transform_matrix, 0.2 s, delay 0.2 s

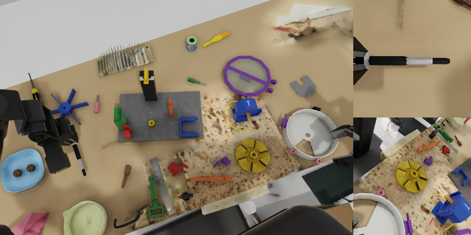R 149 -444 131, 20 65 -73, 64 -66 -41, 98. L 496 271 71, 4 -5 -100, -5 100 -5, 11. Camera 167 39 822, 33 -14 -93, -38 -92 0
right matrix: 0.744 0.637 0.200 0.149 0.386 -0.655 0.649 -0.444 0.545 -0.406 -0.734 0.131; gripper: 0.098
left matrix: -0.998 -0.052 0.040 0.496 -0.054 0.997 -0.047 0.271 -0.037 -0.049 -0.998 0.071; gripper: 0.011

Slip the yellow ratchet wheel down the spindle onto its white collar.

right matrix: 0.413 0.906 0.095 0.206 0.653 -0.367 0.663 -0.377 0.635 -0.212 -0.743 0.096; gripper: 0.046
left matrix: -0.942 -0.288 -0.172 0.465 -0.203 0.898 -0.392 0.223 0.267 -0.334 -0.904 0.108; gripper: 0.000
